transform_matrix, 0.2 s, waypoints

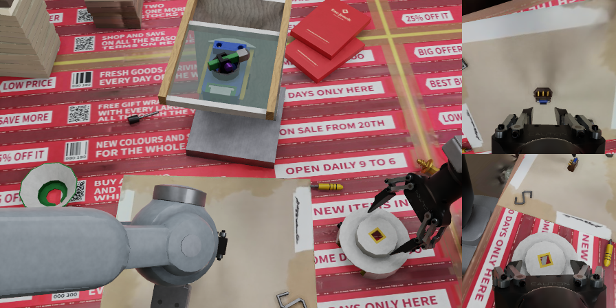R 415 -259 57, -11 50 -86, 98 22 1, 79. L 432 37 56, 36 -10 -93, 28 96 0, 36. Camera 126 24 840, 51 -6 -86, -11 -99 0
right matrix: -0.190 0.976 -0.106 0.415 0.841 0.217 0.496 -0.259 0.507 0.005 -0.862 0.057; gripper: 0.079
left matrix: -0.892 0.276 0.357 0.432 0.258 0.961 -0.099 0.037 -0.370 0.004 -0.929 0.056; gripper: 0.036

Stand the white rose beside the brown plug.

right matrix: -0.188 0.977 -0.098 0.413 0.847 0.212 0.487 -0.253 0.497 0.008 -0.868 0.044
left matrix: -0.889 0.279 0.362 0.432 0.265 0.960 -0.091 0.037 -0.373 0.015 -0.928 0.056
